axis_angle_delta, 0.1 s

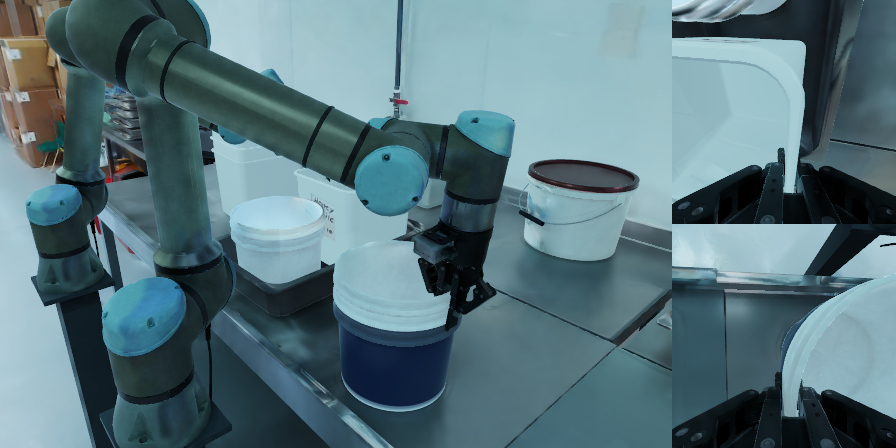R 384 -562 181, 0 10 -100, 0 100 10, 15. L 646 74 220, 50 -20 -84, 0 97 -23, 10. Camera -170 -956 611, 59 71 -38, 77 -64 0

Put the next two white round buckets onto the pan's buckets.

right position: 0.0 0.0 0.0; gripper: 0.0
left position: -0.1 0.0 -0.8; rotation: 0.09 1.00 0.00 0.5; gripper: 4.9
